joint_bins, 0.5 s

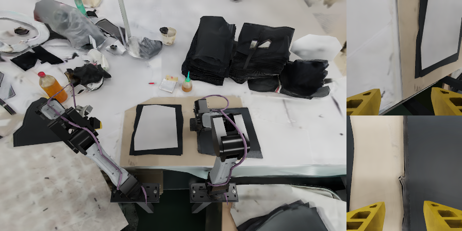R joints 8 102 46 -13 2 4, 340 -129 60, 35 2 -94, 6 -100 0, 40. L joints 50 129 101 -86 31 53, 284 377 143, 16 -60 -78, 2 -79 61, 49. Camera -151 19 1009, 51 -1 -86, 0 -100 1

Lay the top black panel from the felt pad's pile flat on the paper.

128 128 128 128 128 128 109 149 126 147 116 125 143 162
